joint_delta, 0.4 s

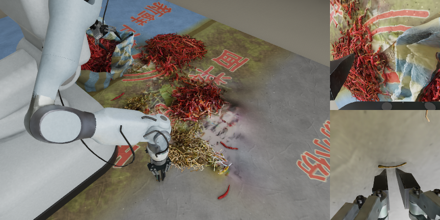R joints -107 68 47 94 -58 -9 -57, 43 -456 12, -4 -10 -99, 91 -41 0, 14. L joints 45 -17 31 -108 30 -3 23, 379 218 202, 39 -43 -81, -65 49 -58, 101. Camera -344 -845 990, 51 48 -72, 69 -73 0

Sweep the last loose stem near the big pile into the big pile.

R529548525506523419471501 L500500500500500500500501
